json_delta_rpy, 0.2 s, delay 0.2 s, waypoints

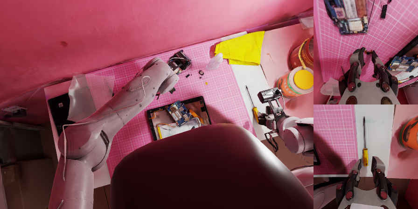R 194 -416 54, 42 0 -91, 0 -100 0, 30. L 412 -93 14, 8 -15 -98, -89 -46 0, 19. Camera 189 13 1015, 15 -4 -99, -27 -96 0

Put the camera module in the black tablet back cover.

{"right": {"position": {"x": 0.1, "y": 0.1, "z": 0.0}, "rotation": {"roll": 0.2, "pitch": 0.2, "yaw": 0.3}}, "left": {"position": {"x": -0.1, "y": 0.0, "z": -2.8}, "rotation": {"roll": -0.1, "pitch": 0.1, "yaw": -0.1}}}
